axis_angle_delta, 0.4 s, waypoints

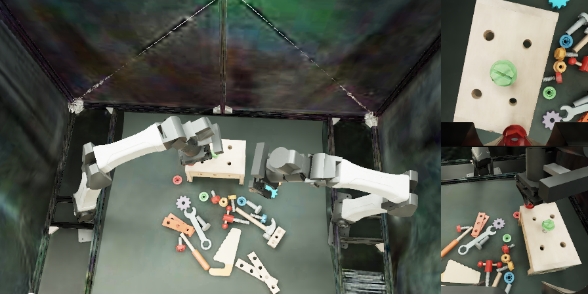R 64 -130 264, 15 75 -64, 98 -19 1, 74. L 156 82 174, 7 -27 -96, -98 -19 -1, 25. Camera -274 -38 1347, 38 1 -93, 2 -100 0

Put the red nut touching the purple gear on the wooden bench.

right position: 0.0 0.0 0.0
left position: 0.4 -0.6 -2.6; rotation: 0.75 0.55 -0.37 1.3; gripper: 0.0
